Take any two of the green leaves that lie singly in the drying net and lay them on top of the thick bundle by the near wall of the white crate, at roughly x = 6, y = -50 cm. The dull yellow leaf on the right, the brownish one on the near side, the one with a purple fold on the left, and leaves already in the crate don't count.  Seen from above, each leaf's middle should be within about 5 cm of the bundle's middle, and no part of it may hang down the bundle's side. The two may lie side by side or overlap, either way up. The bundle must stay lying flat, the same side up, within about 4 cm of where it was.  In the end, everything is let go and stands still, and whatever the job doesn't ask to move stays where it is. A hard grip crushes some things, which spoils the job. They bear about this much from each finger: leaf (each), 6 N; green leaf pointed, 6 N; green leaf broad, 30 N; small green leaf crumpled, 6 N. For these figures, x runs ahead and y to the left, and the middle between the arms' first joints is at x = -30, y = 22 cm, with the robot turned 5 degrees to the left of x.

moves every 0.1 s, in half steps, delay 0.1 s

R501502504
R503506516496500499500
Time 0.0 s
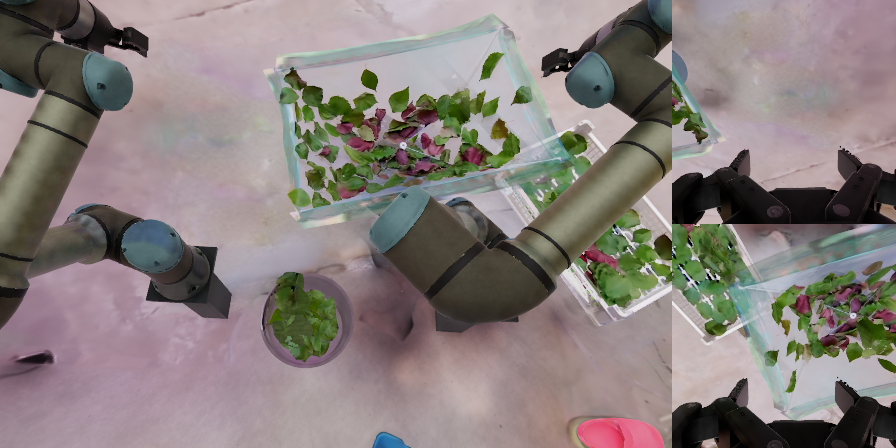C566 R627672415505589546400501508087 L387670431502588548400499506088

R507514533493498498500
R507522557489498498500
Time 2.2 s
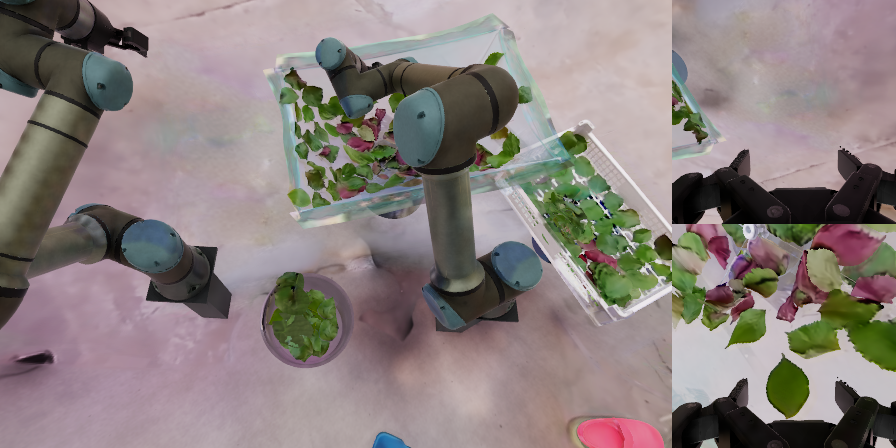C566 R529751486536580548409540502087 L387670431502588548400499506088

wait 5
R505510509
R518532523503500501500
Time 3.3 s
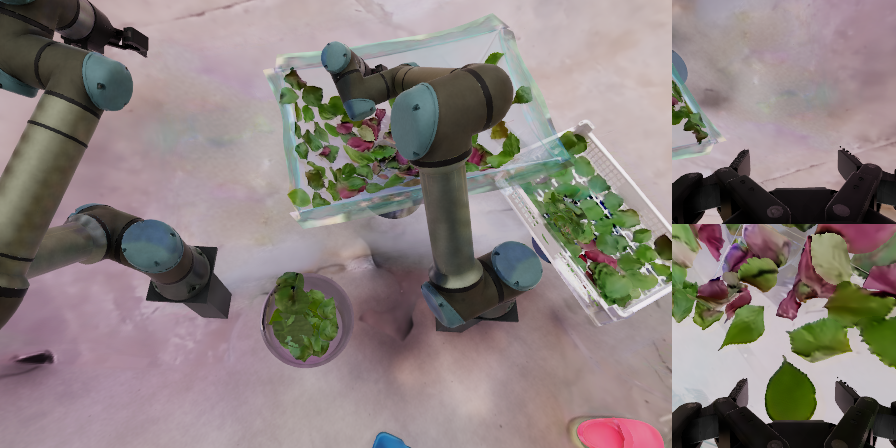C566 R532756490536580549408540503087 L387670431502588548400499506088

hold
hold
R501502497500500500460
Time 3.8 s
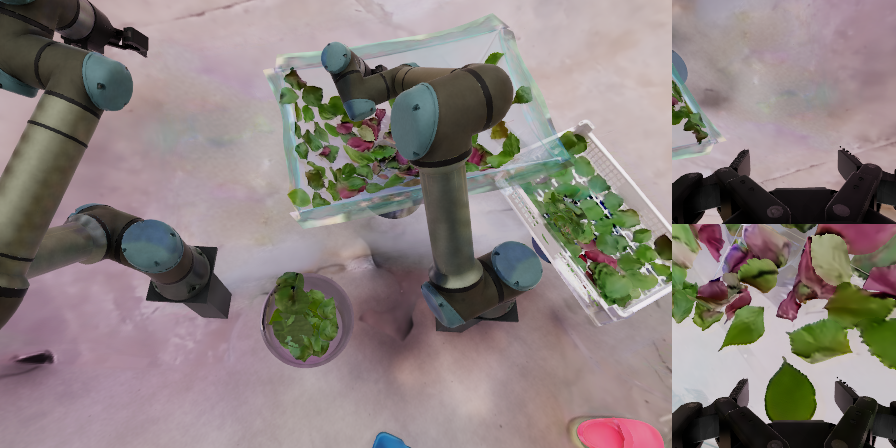C566 R532757490536580549408540503070 L387670431502588548400499506088

R500498500500500500475
R501498502500500500492
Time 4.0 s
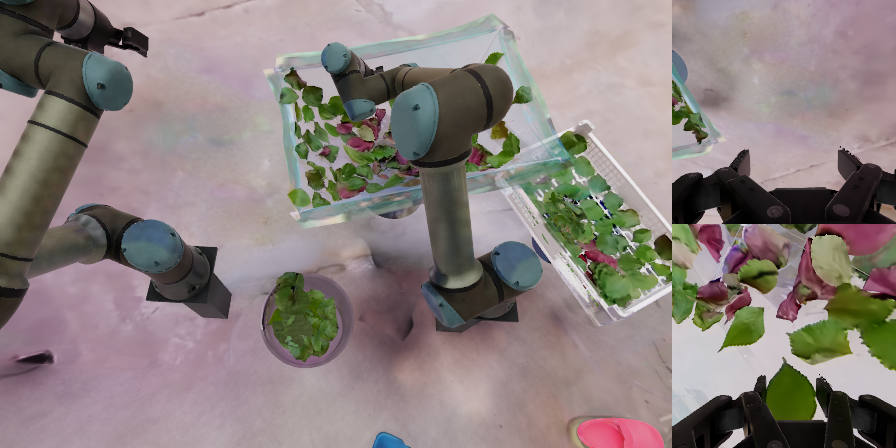C566 R532757490536580548408540503047 L387670431502588548400499506088

hold
hold
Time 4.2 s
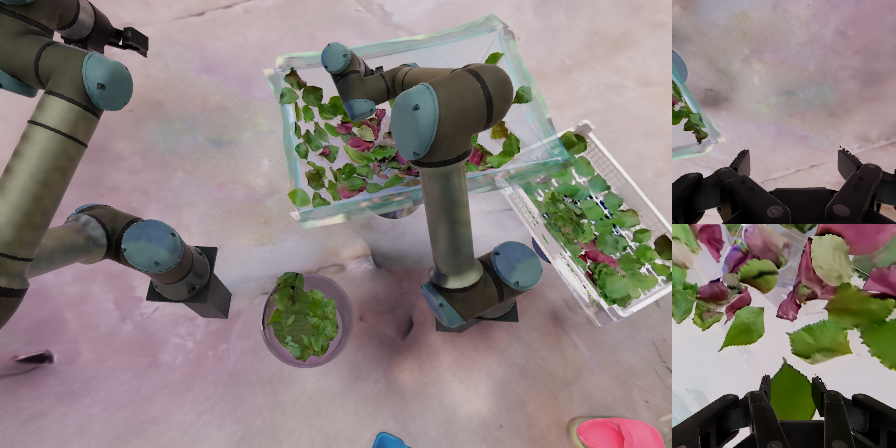C566 R532757490536580548408540503045 L387670431502588548400499506088

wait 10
R506458479
R521384438
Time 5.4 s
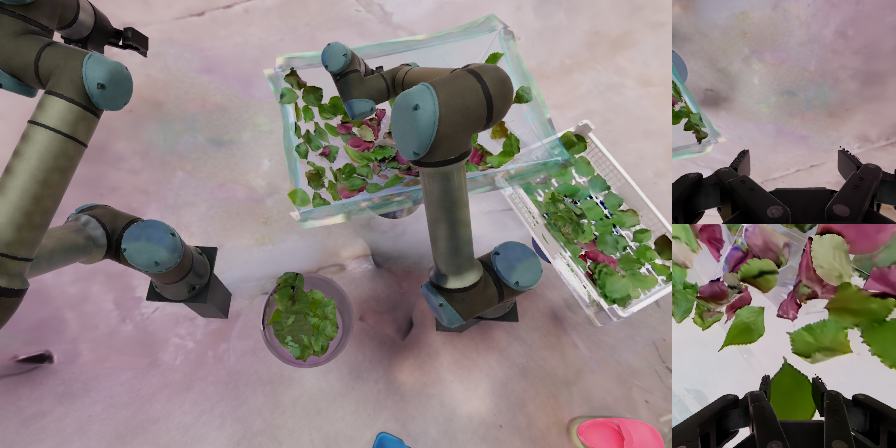C566 R533755490536580548408540503045 L387670431502588548400499506088

R529356416
R519408443
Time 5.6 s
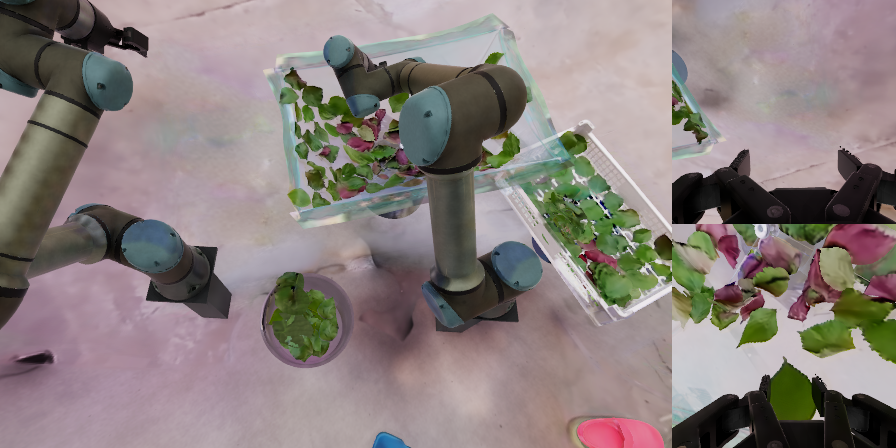C566 R535740482536580549408540503045 L387670431502588548400499506088

R504476482
R499506498
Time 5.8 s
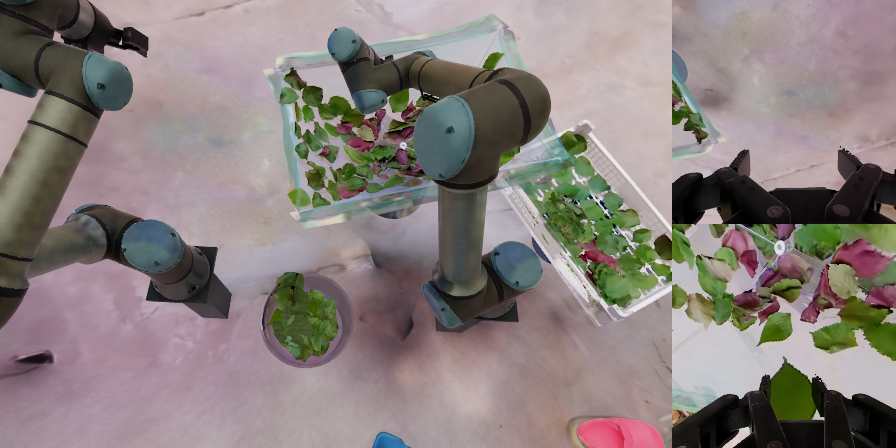C566 R536736479536580549408540503045 L387670431502588548400499506088

R499506498
R499504498
R499506498
R499504498
hold
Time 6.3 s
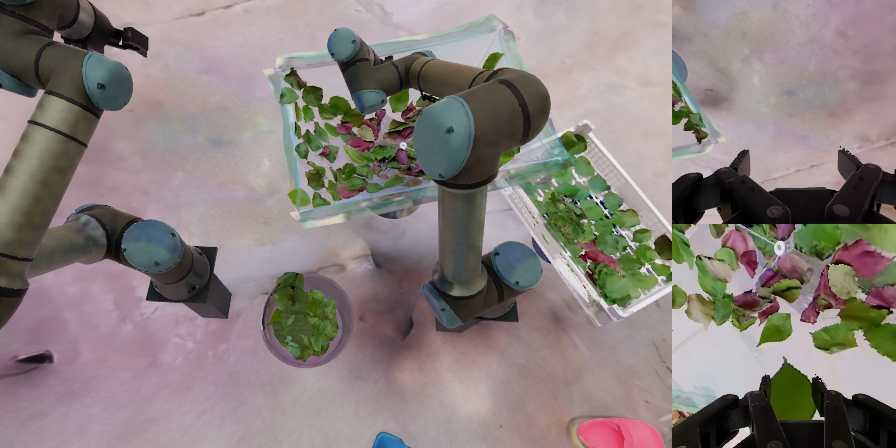C566 R536737479536580549408540503045 L387670431502588548400499506088

hold
hold
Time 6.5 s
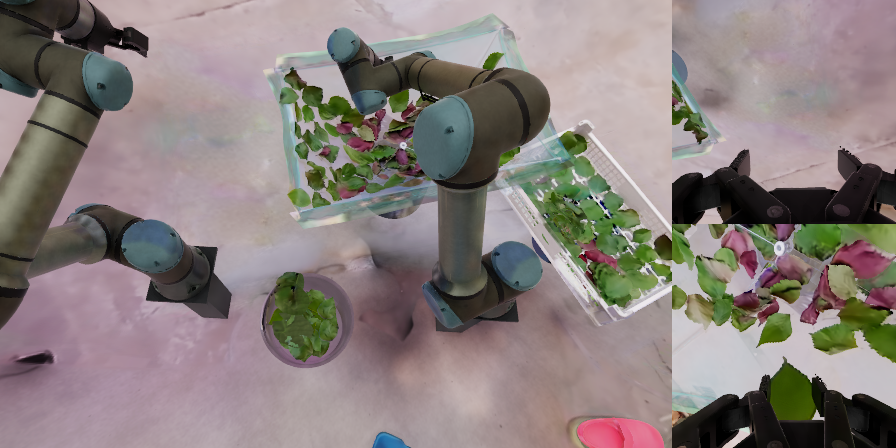C566 R536737479536580549408540503045 L387670431502588548400499506088

R514498504498502501500
R549488515494506500500
R606472527487510498500
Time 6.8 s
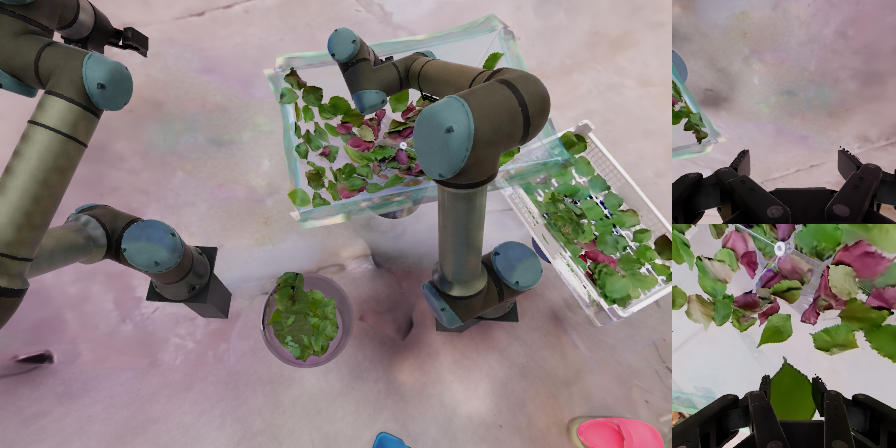C566 R539737480537581547408540503045 L387670431502588548400499506088

R660452537480516498500
R709440531475520500500
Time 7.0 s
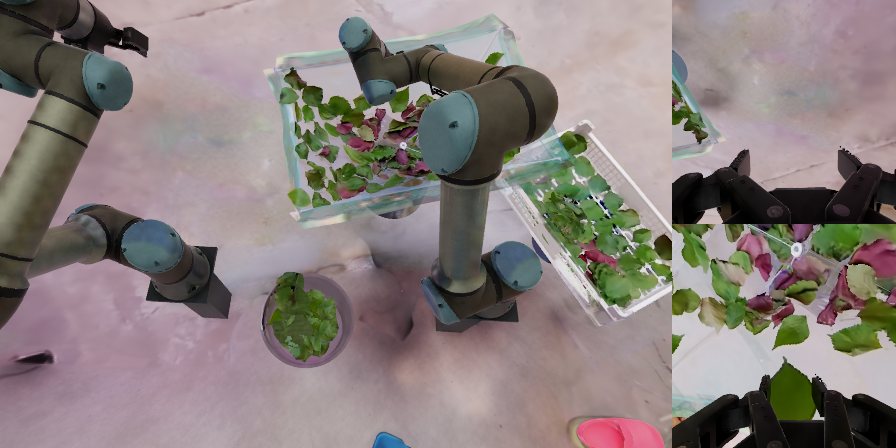C566 R553734483540583540409541505045 L387670431502588548400499506088

R744428515472526503500
R768418488468528506500
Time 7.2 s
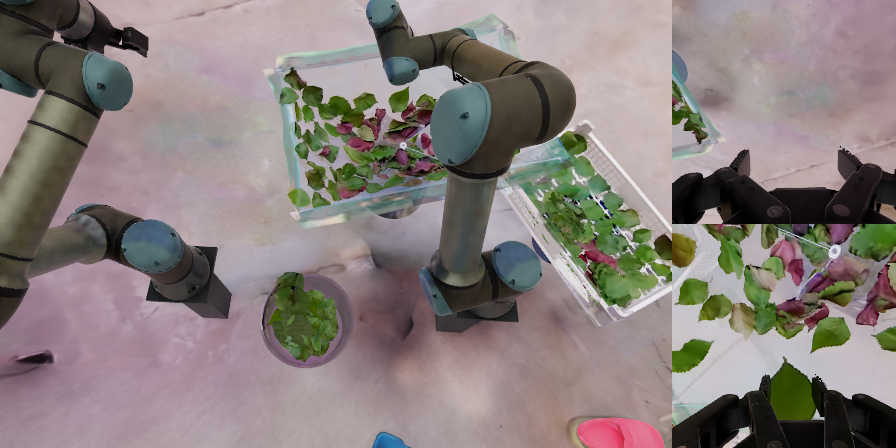C566 R574728485542586529409541508045 L387670431502588548400499506088

R777410457467530509500
R773406427468530513500
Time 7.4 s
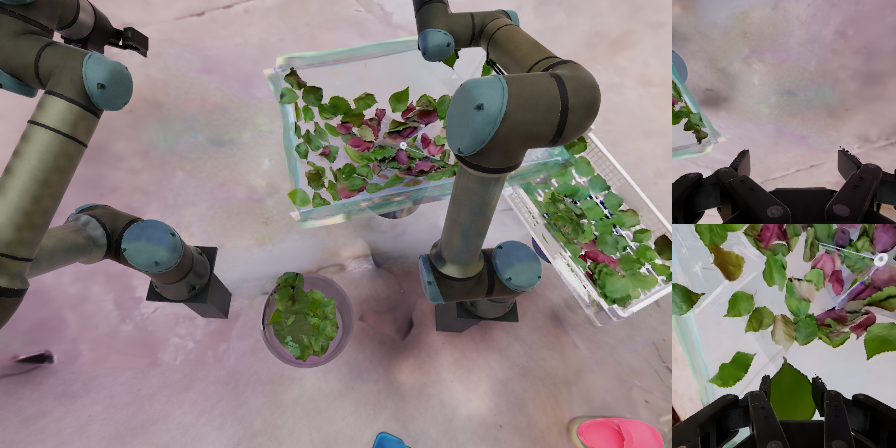C566 R600720482542590515409540512045 L387670431502588548400499506088

R757404398472530516500
R728406376475530521500
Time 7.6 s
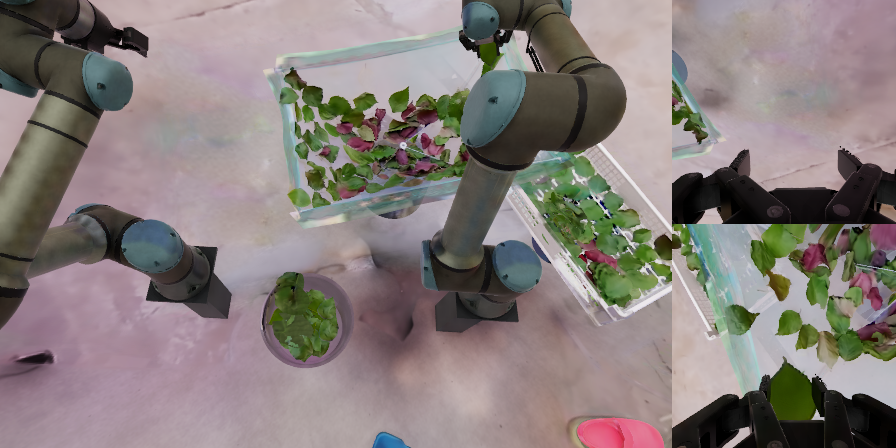C566 R624712473538592502409537517045 L387670431502588548400499506088

R695410365478528522500
R658418367482526521500
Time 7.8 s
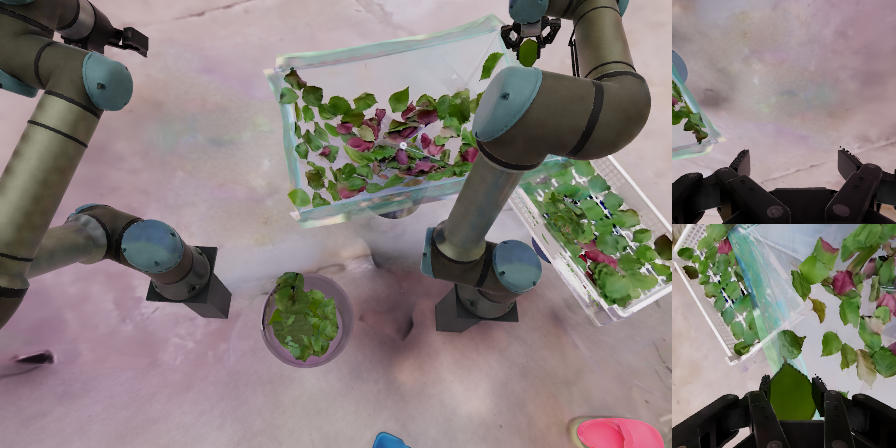C566 R643704460531595492408532523045 L387670431502588548400499506088

R618430380487520517500
R580446405492516513500
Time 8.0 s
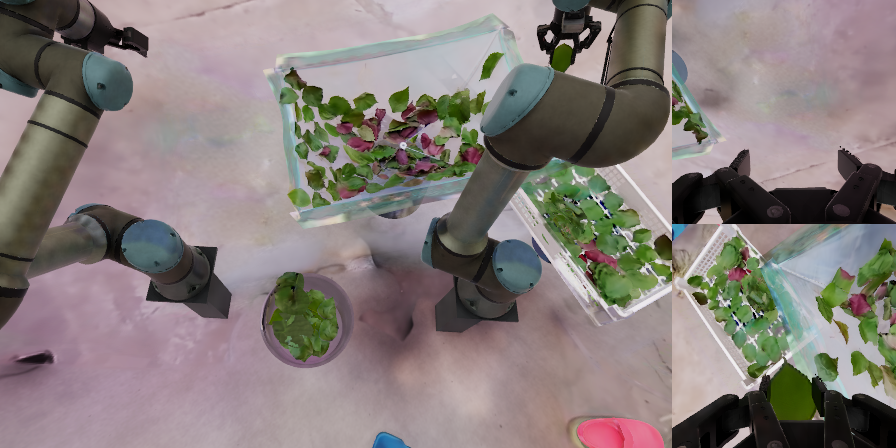C566 R655697449524596484408528529045 L387670431502588548400499506088

R545464440497510509500
R521482474499504504500
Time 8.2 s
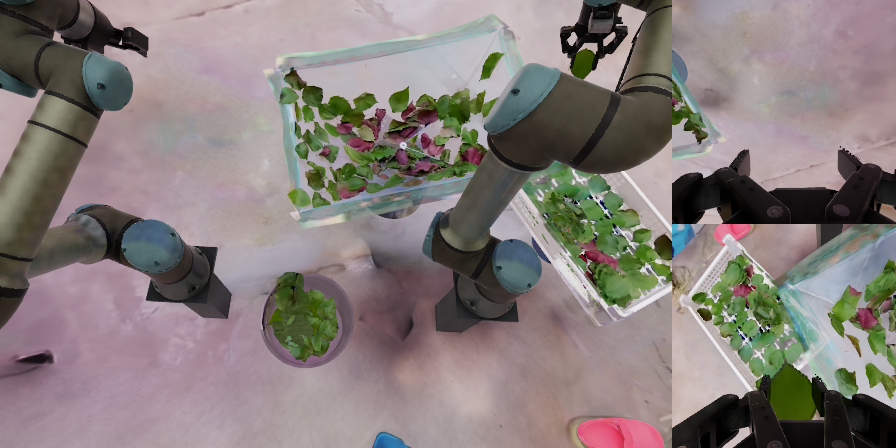C566 R661694442520596482409525532045 L387670431502588548400499506088

R504492494
R500496500
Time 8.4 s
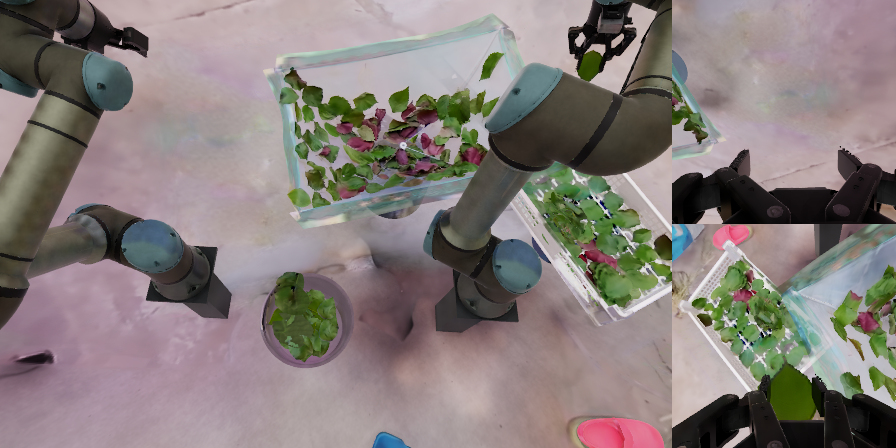C566 R661694441519596482408524532045 L387670431502588548400499506088

R500496500
R500496500
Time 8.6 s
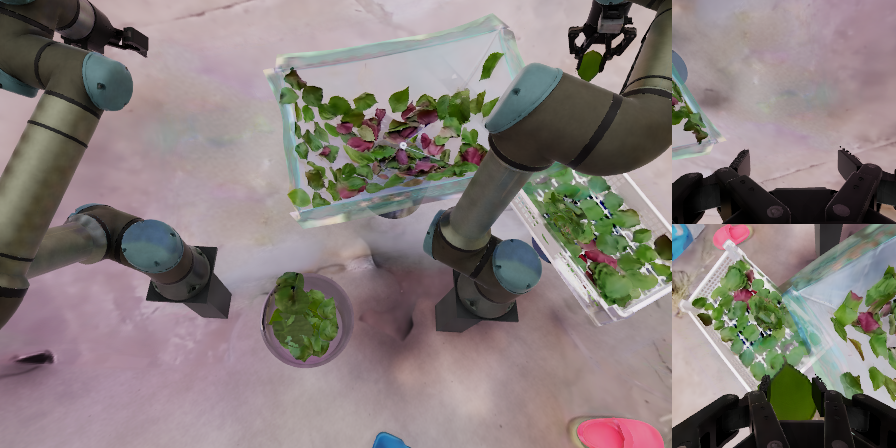C566 R661693441520596482408525532045 L387670431502588548400499506088

R500496500
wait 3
R515522495494502502500
R551586483484506508500
R598676454466510518500
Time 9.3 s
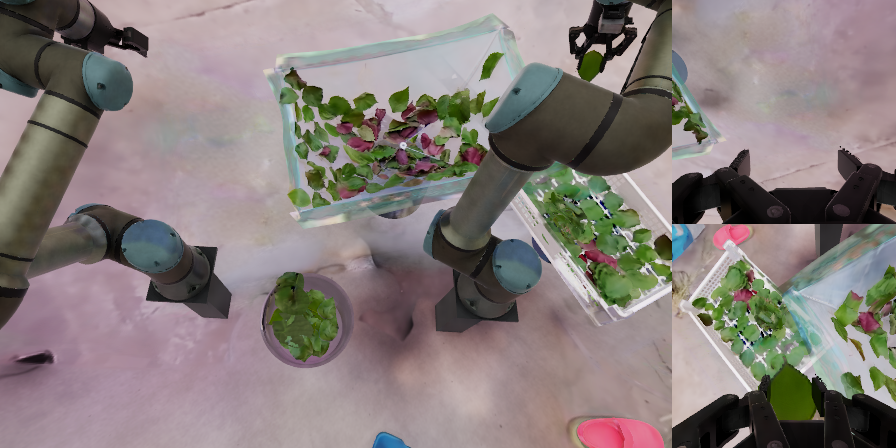C566 R664698440518596479408524532045 L387670431502588548400499506088

R627754413453512531500
R586680431467508522500
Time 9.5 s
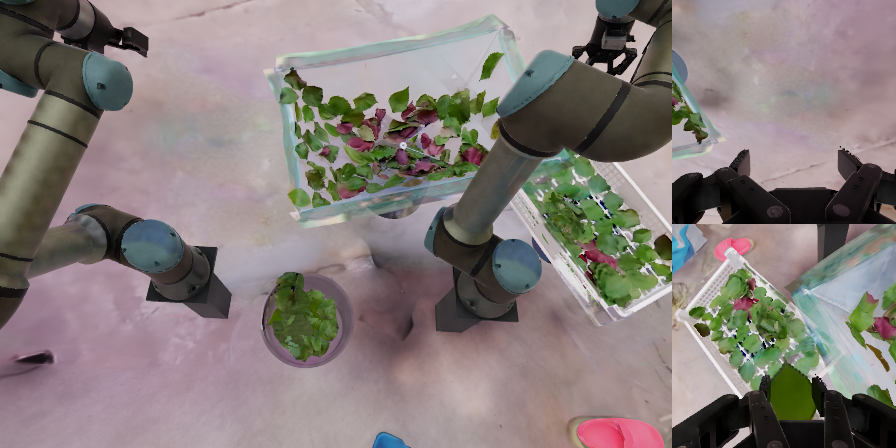C566 R676719434509593465408521532045 L387670431502588548400499506088

R576698400465510529500
R568730363460512537500
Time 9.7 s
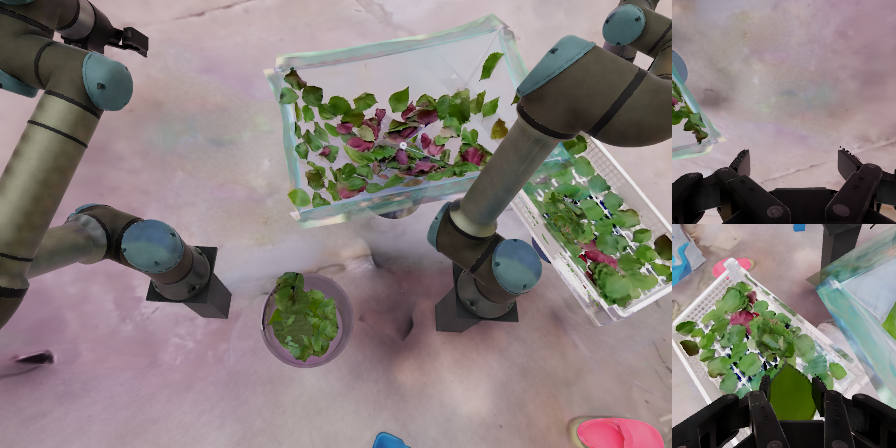C566 R682733428503590457407518533045 L387670431502588548400499506088

R558702377465510533500
R527678373471508533500
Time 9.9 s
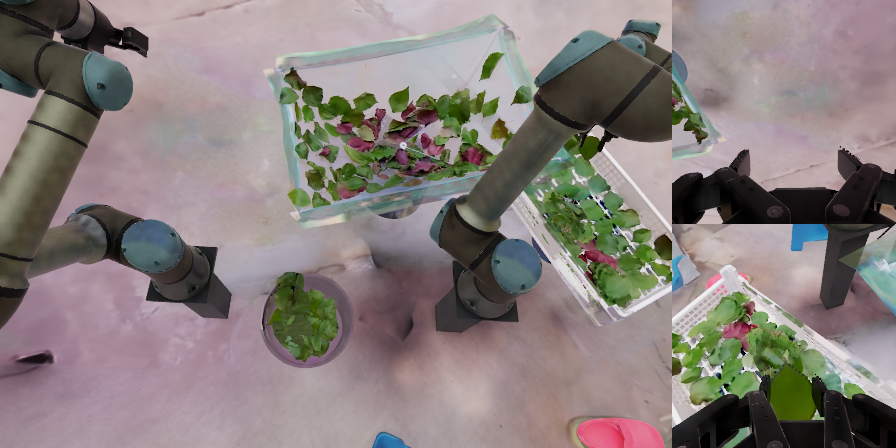C566 R689758412488582444407510535045 L387670431502588548400499506088

R508674360472510535500
R496698332469512544500
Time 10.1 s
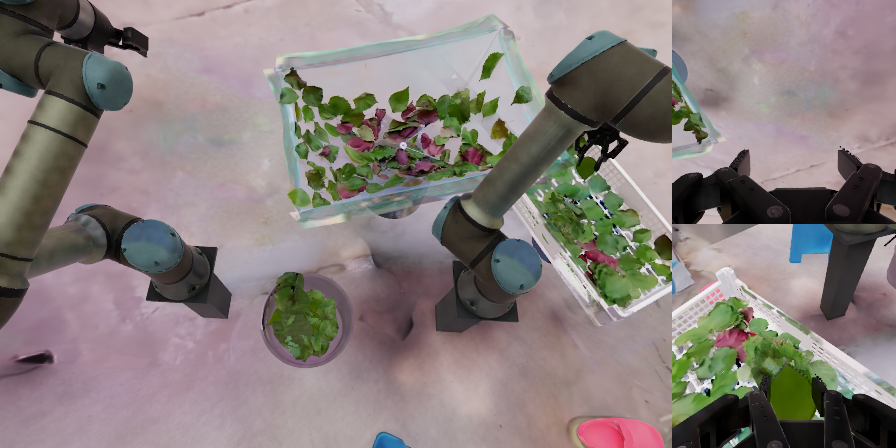C566 R690773401478576438407503537045 L387670431502588548400499506088

R487620393482508527500
R490552451492502513500
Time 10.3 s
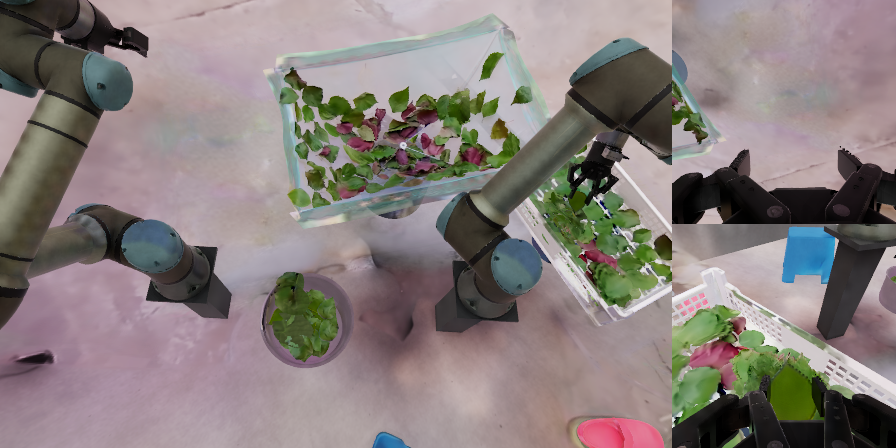C566 R689786389468568434408496540045 L387670431502588548400499506088

R496514487
R497504497
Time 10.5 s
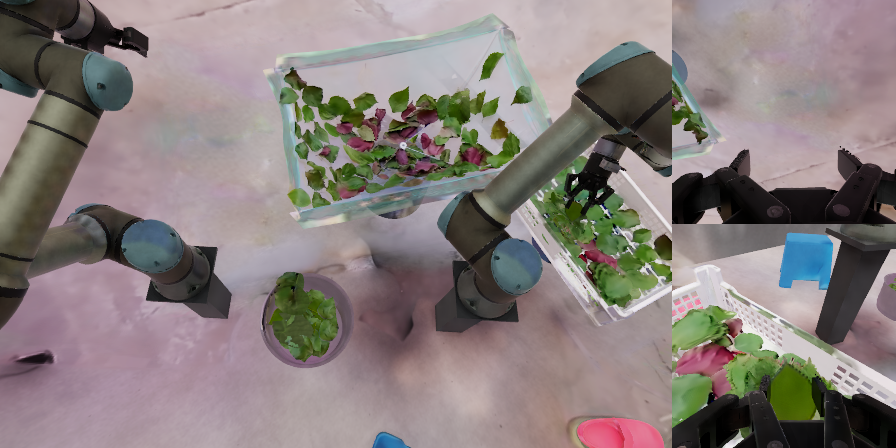C566 R689787387468567433408495540045 L387670431502588548400499506088

hold
hold
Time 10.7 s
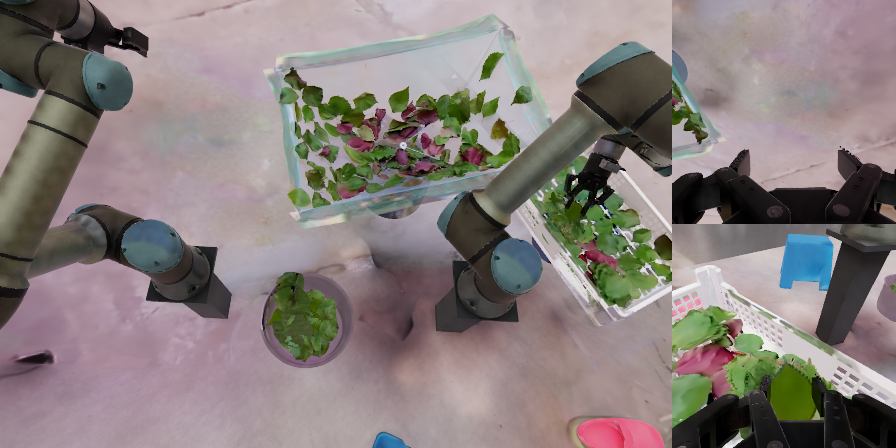C566 R689788387468567433408495540045 L387670431502588548400499506088

hold
hold
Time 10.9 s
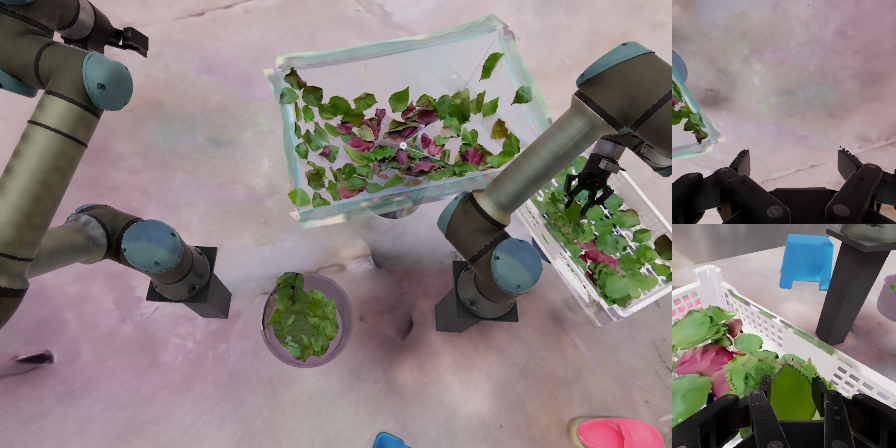C566 R689788387467567433408495540045 L387670431502588548400499506088

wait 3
R500500500500500500540
R500500500500500500540
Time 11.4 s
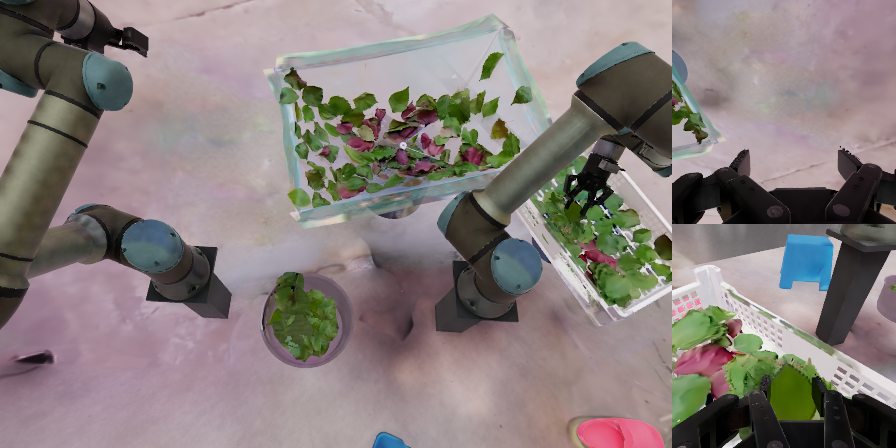C566 R688788387467567433408495540046 L387670431502588548400499506088

R500500500500500500540
R500500500500500500528
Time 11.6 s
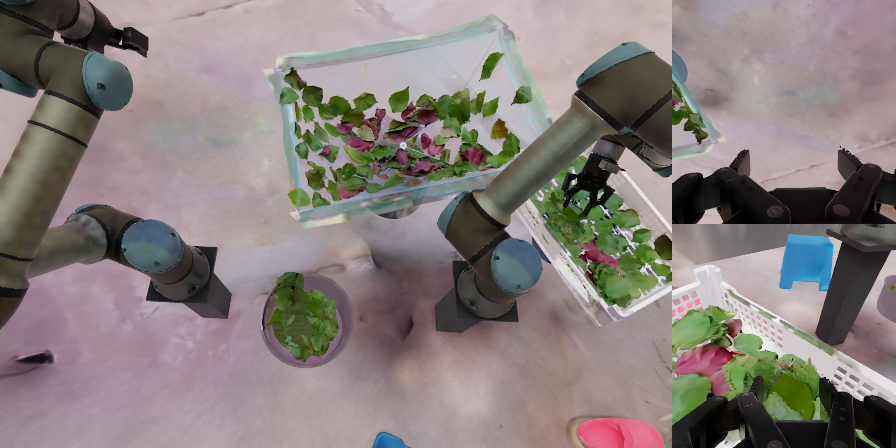C566 R688788387467567433408495540073 L387670431502588548400499506088

R500500500500500500515
hold
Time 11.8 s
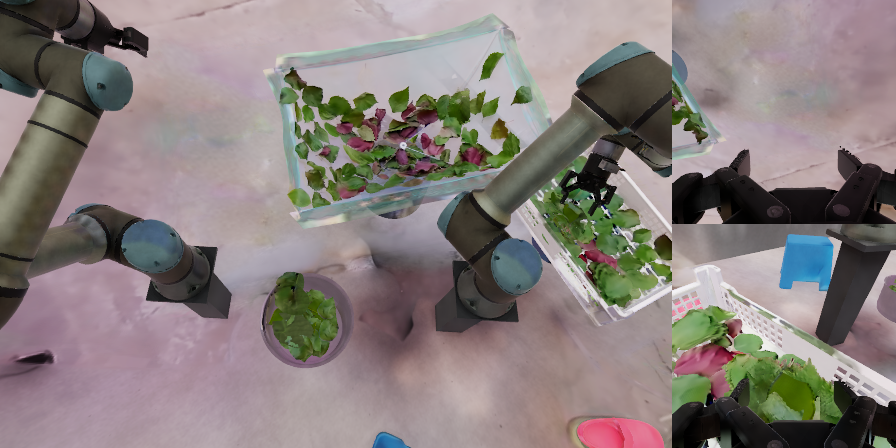C566 R688788387467567433408495540087 L387670431502588548400499506088

hold
hold
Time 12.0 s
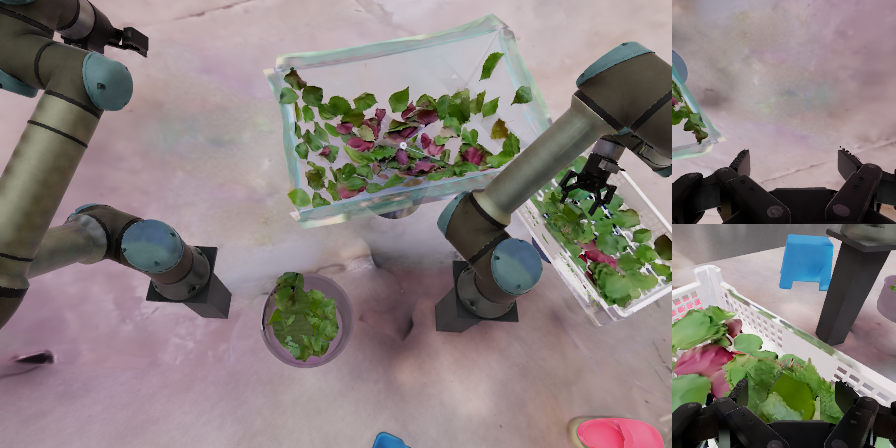C566 R688788387468567433408495540087 L387670431502588548400499506088

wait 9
R500488506503502495500
R499460523505508484500
R497416547508516468500
R491376566514524453500
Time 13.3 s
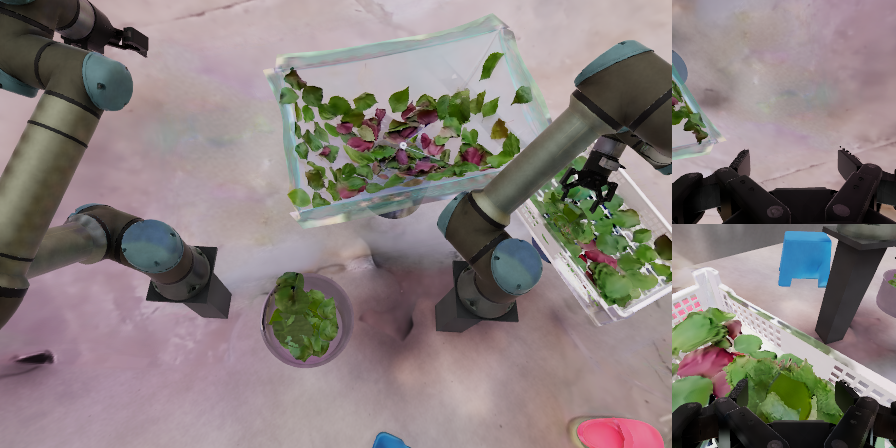C566 R688782391471571436410502544087 L387670431502588548400499506088

R478342577519530443500
R462322580528536438500
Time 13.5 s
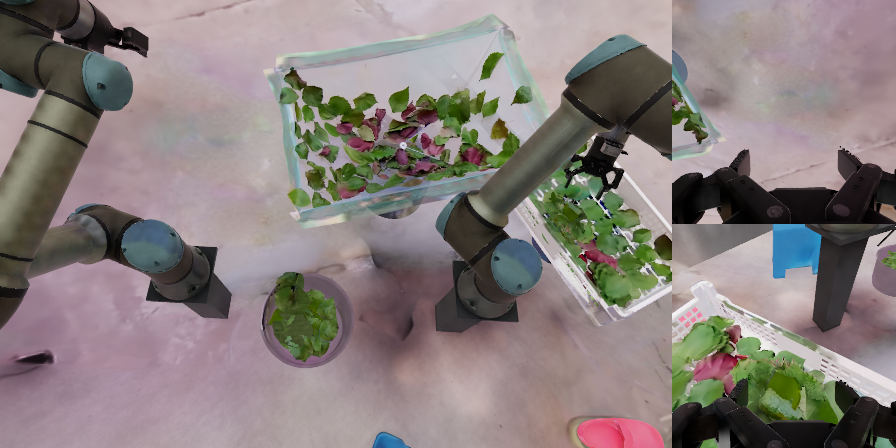C566 R687768398478579442416515552087 L387670431502588548400499506088

R444310578532540439500
R430308568537542441500
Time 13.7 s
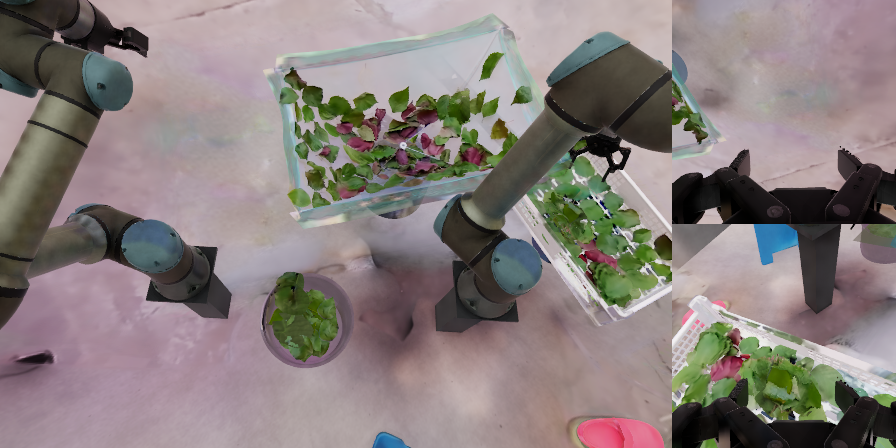C566 R682751405489587453427525564087 L387670431502588548400499506088

R422316556539542447500
R419334540540538455500
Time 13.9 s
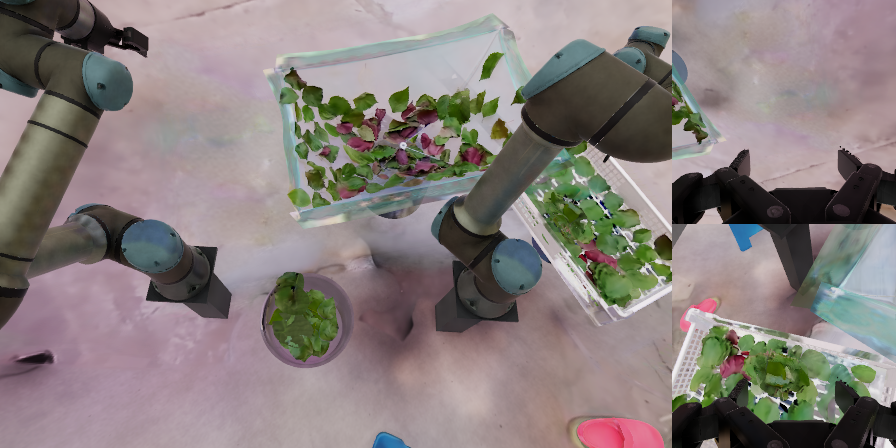C566 R675734411499593464442529576087 L387670431502588548400499506088

R423360528537534466500
R436394515532526475500
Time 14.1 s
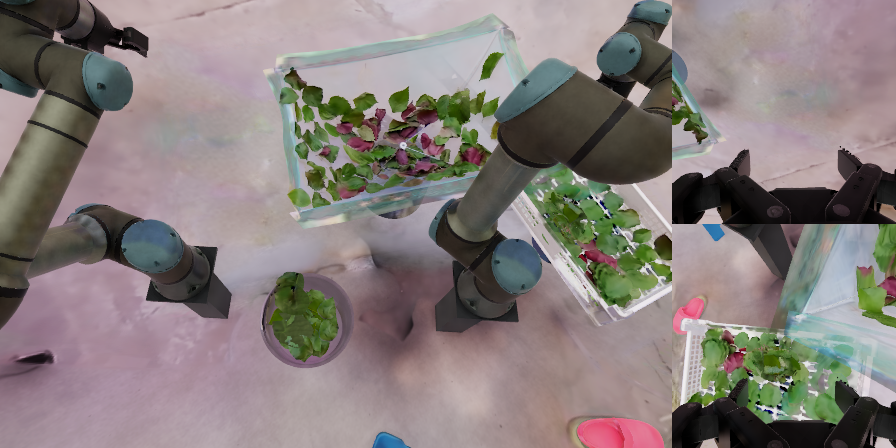C566 R667720413507597475454525585087 L387670431502588548400499506088

R458434508520516485500
R482470502508506493500
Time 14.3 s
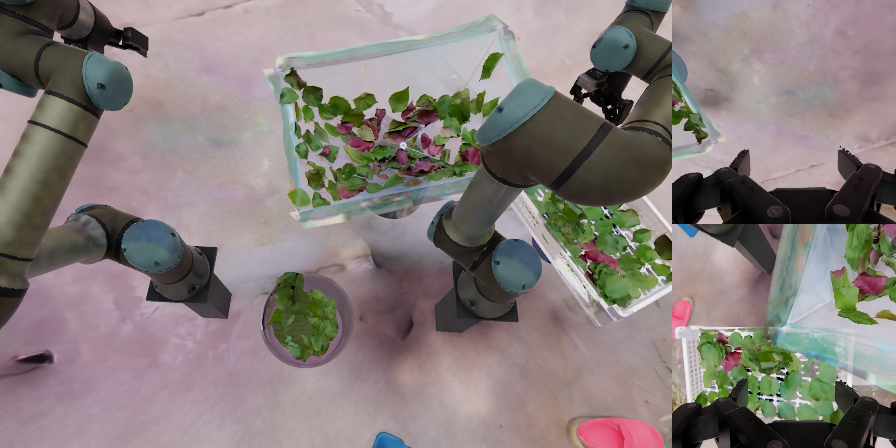C566 R663713414512598483461521590087 L387670431502588548400499506088

R496492501
R501496502
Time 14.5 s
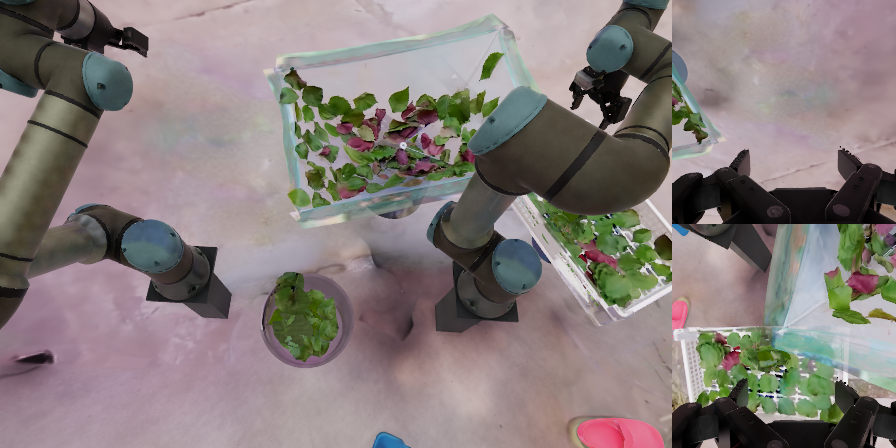C566 R662712414512598483462521590087 L387670431502588548400499506088

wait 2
R498502513503500497500
R494516540508502491500
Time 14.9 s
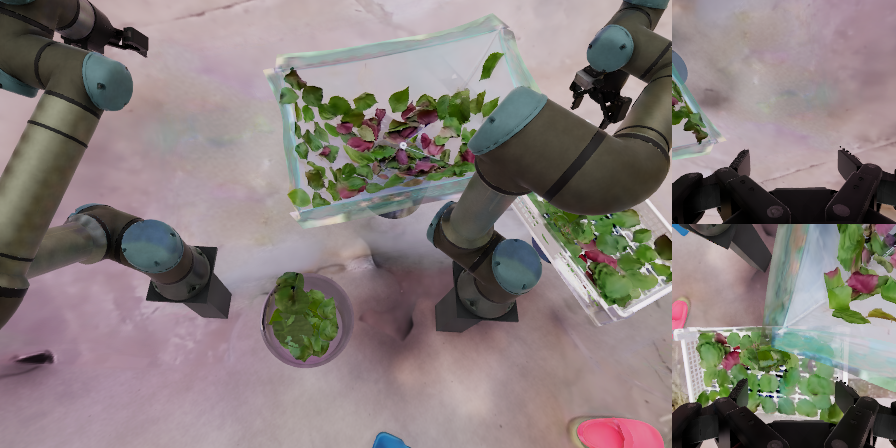C566 R662712415513598483462520590087 L387670431502588548400499506088

R485534579516504484500
R468550610523506480500
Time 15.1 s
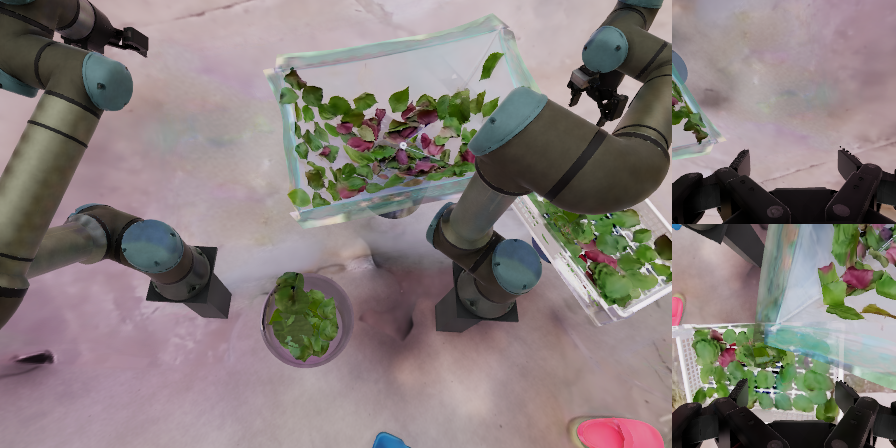C566 R661715421517598487464518591087 L387670431502588548400499506088

R449556631528508478500
R432558635533508478500
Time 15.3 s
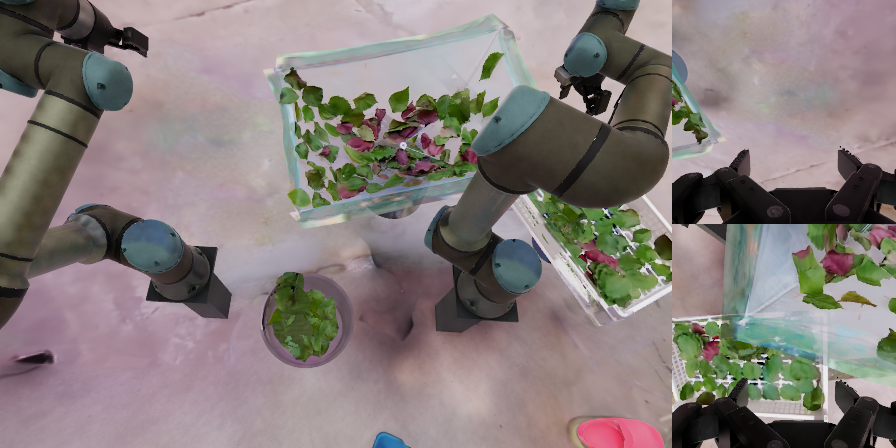C566 R657720433524597496467512594087 L387670431502588548400499506088

R421554628534508482500
R416548608533506485500
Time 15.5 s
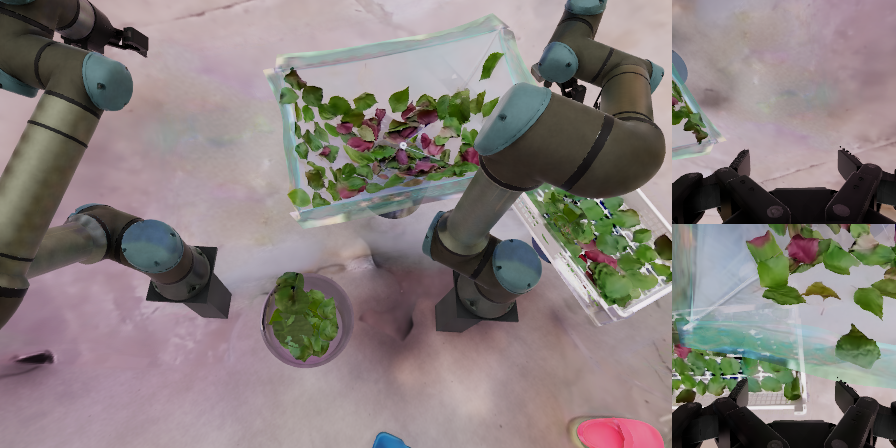C566 R650725445530595506470504595087 L387670431502588548400499506088

R425536584528506490500
R448524551519504494500
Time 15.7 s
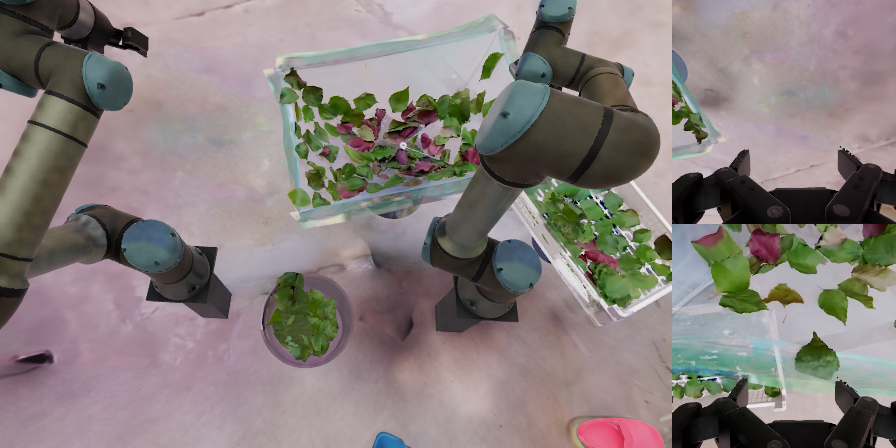C566 R643728454534593515472495596087 L387670431502588548400499506088

R475510521508502499500
R495504504
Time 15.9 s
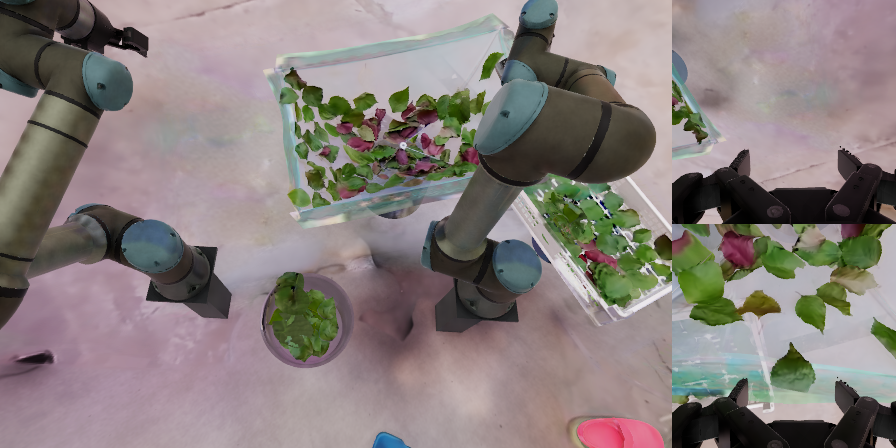C566 R640729457535592518472492596087 L387670431502588548400499506088

hold
hold
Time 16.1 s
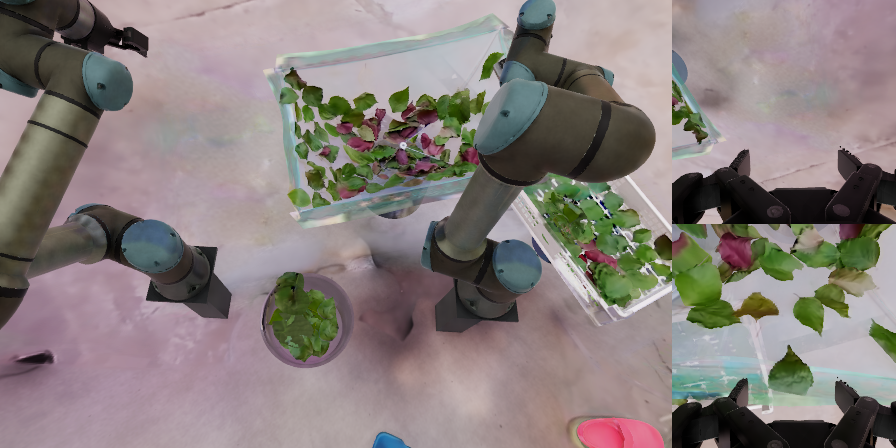C566 R640730457535592518472492596087 L387670431502588548400499506088

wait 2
R508516504
R518548511
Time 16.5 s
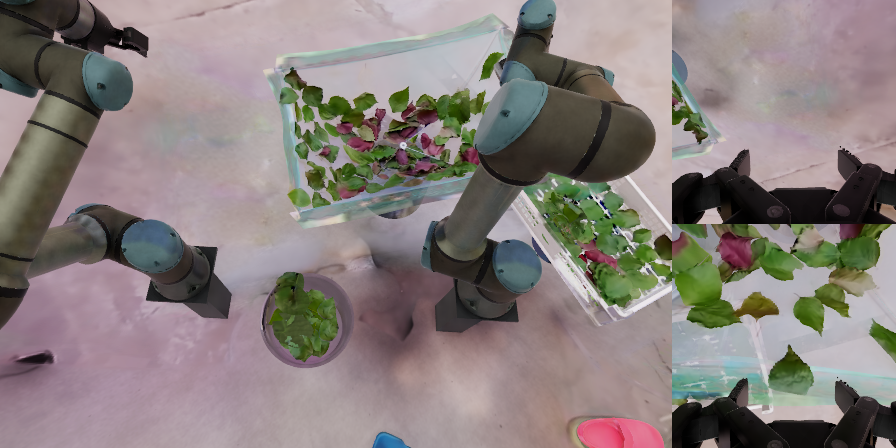C566 R640730457535592518472492596087 L387670431502588548400499506088

R523562511
R515542506
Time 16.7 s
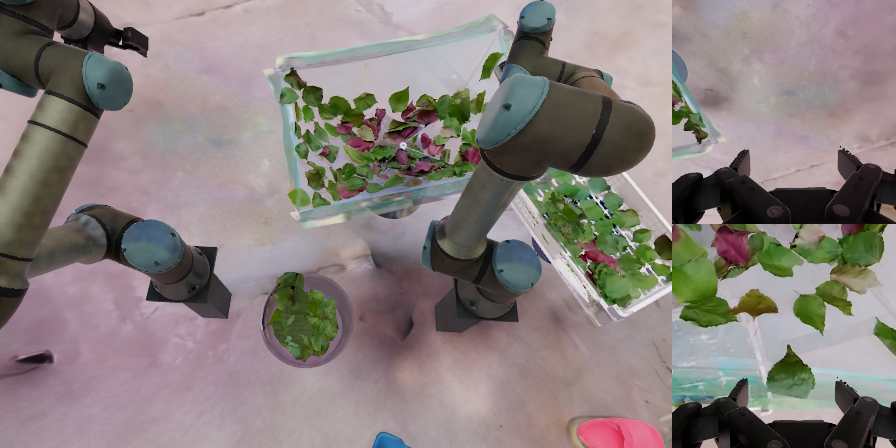C566 R642736458535592518473492596087 L387670431502588548400499506088

R504512501
hold
